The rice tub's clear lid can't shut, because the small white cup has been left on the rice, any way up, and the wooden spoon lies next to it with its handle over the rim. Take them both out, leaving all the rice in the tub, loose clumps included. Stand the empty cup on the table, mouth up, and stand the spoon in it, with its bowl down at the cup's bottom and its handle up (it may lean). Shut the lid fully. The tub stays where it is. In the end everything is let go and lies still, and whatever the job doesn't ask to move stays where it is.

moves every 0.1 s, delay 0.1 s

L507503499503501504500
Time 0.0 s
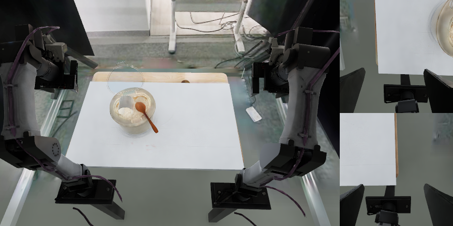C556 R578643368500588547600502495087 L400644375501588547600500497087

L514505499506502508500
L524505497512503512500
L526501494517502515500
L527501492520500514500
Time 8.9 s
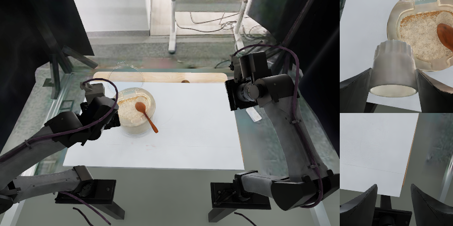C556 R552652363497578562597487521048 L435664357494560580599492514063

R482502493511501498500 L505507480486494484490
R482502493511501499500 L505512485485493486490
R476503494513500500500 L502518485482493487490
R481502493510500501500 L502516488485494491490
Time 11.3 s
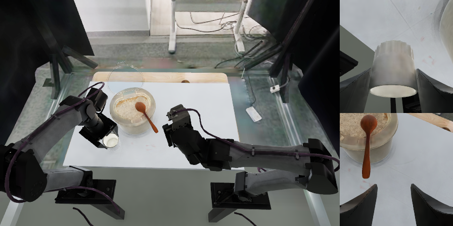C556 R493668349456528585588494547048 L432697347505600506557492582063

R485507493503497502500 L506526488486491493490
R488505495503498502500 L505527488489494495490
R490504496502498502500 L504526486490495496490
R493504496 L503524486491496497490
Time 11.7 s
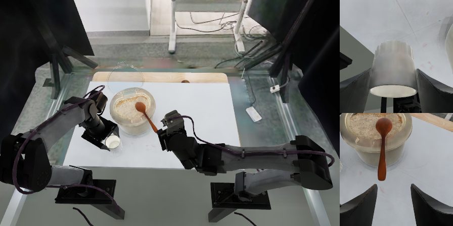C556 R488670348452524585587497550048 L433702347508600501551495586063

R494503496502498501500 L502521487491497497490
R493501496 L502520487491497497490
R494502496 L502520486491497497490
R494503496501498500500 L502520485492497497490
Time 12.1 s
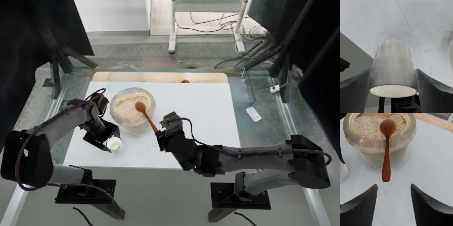C556 R486671347451523584586497551048 L433705347509600499550496587063

R494501496501498502500 L502519485492497497490
R496500497 L502516485492498498490
R497501496 L502513486492498498490
R497501496 L502511486492498498490
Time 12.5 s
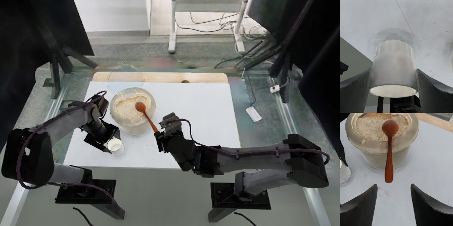C556 R486671347450521584586499551048 L433708347509600498549497587063

R497501496 L502511486493499498490
R497501496 L502511487493499498490
R497501497 L502510487493499498490
R498500498 L501508489494499498490
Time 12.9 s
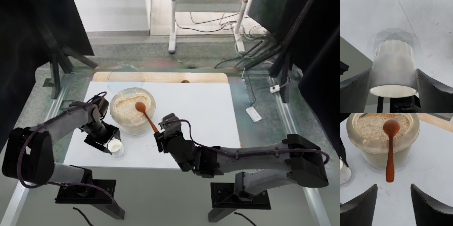C556 R485671347450521584586499552048 L433709345510599495548500588063

L501504493497499498490
L501502497
hold
hold
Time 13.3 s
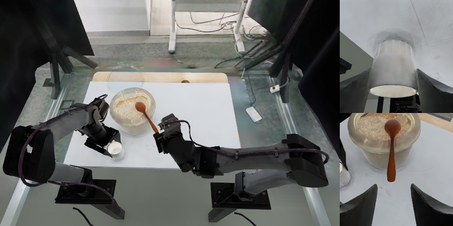C556 R485671346449521584585498552048 L434710343511599492548501588063

hold
hold
R496504503 L499502500
R492508507501500501500 L499503500
R489514512501500499492 L499504499
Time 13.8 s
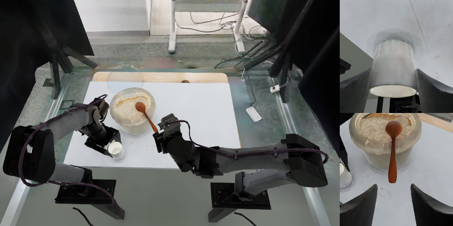C556 R483671347448519583585500553048 L434711343512599493547501588063

R490517516501501498492 L500504499
R491515520501501498495 L500502499
R492512521
R493509521
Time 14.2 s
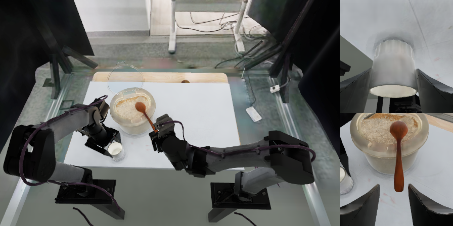C556 R479677351449519584585499553041 L434711343512599493547501588063

R492506519
R493500514500500500486 L500500499500500500514
R495494510500500501486 L500500500500500500512
R496489508500501503492 L500500500500500500509
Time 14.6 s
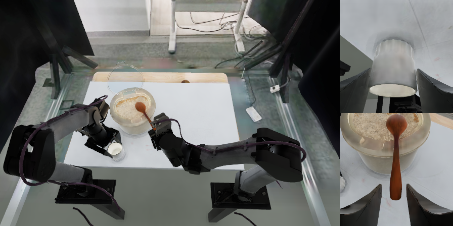C556 R478681354449522583585496553027 L434711343512599492547501588075

R496488508501501503500 L499501499
R496488507501502503500
R497487507501502503500
R498490506500501503473 L499500501500500501512
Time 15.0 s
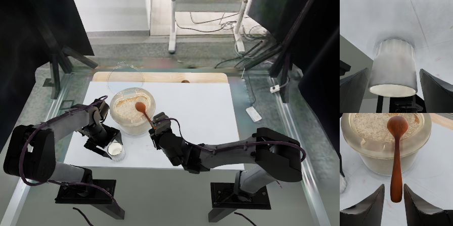C556 R477679355448520583585497553027 L434712343512599492547501588075

R500495504500501501473 L499500501500500501512
R500498502500500501486 L499500501500500501508
R499498500500500501486
R500499500500500500486
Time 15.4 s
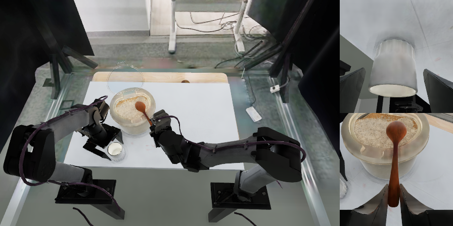C556 R477678356449520584585498553015 L434712343512599492547501588086

hold
R500488500 L500485501
R500478500 L499471501
R498471492499495500490 L498458507503501499500
R497467485498490501490 L498452514508502499500
R496473485498490503490 L498464513508502499500
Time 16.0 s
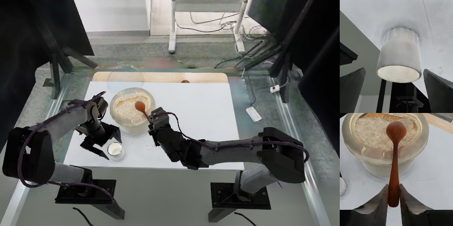C556 R477674355448525581583495555015 L433702342511599489546504589086

R493477479497486502490 L492470513511509500500
R492483472495482499490 L486472512514514502500
R490480469493479496490 L481470515518519504500
R486473468492478496490 L478471516520521506500
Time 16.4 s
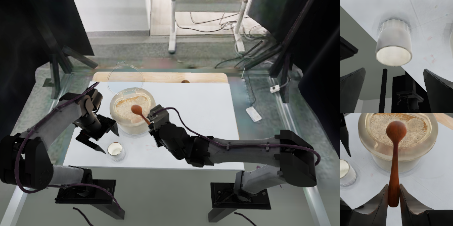C556 R477671349439533572575495566015 L431694346511599500553494585086

R483469472490480494490 L476473515519522509500
R482468477488482492490 L475474514519523510500
R481468483488485490490 L474473514519523512500
R479474487487487488490 L474472514519523513500
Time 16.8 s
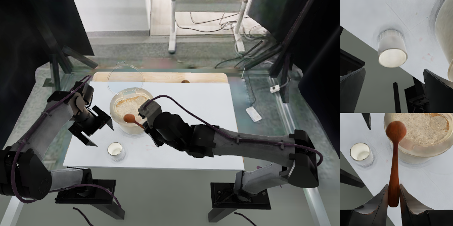C556 R473660342433550555561496579015 L424688350507599515568484572086

R482482490488489488490 L474471516519523515500
R483483491489491490490 L473470517519522516500
R488489493493493494490 L473470517518521518500
R491495496497496498490 L472470517517520519500
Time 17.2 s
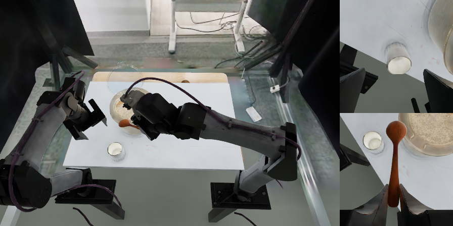C556 R468654340437565542554499584015 L418681355500595531582482554086

R496501498499497499490 L479476512513515515500
R498504499 L480477511511513514500
R499504499 L482478511511512514500
R499504499 L482476512512511514500
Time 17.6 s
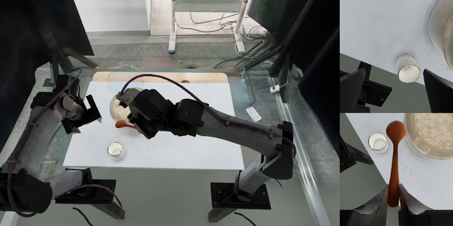C556 R467654339436565540552499585015 L413677358494591541590487541086

R500503500 L485479509510509511500
L486480507509508510500
L488481507508507510500
L488481507508506509500
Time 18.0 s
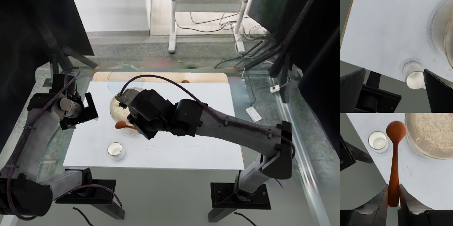C556 R467654339436566539552499586015 L410674360490587547594492534086

L489480508508506509500
L489480508508505509500
L489480508508505509500
L491482506507504507500
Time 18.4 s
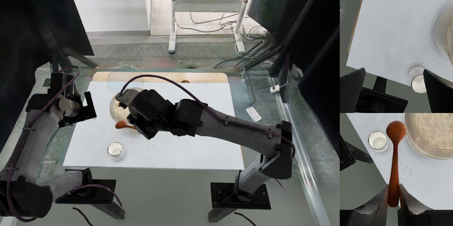C556 R467654339436566539552499586015 L408673361487585551595497530086

L493483505506503506500
L494485504505502504500
L495485504505502504500
L496486504505502503500
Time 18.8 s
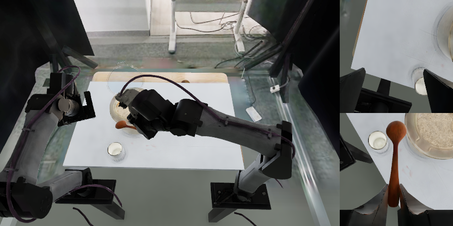C556 R467654339436566539552499586015 L407672362486584552596499528086

L496486504505502503500
L497489503504501502500
L498493501
L499497501
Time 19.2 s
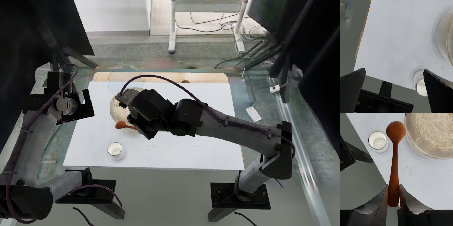C556 R467654339436566539552499586015 L406669363485582556596500527086

hold
hold
hold
hold
R495504498497498496490 L500499509502504497460
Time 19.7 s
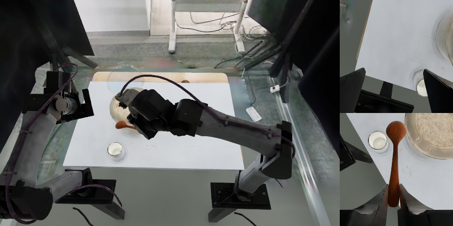C556 R467654339436566539552499586015 L406668363485582556596500527086

R490507497495496492490 L500498518504508495460
R480508495493493489490 L503498527505515492460
R475507494492491488490 L508500532505522490460
R473506492492490488490 L512500535507526490461
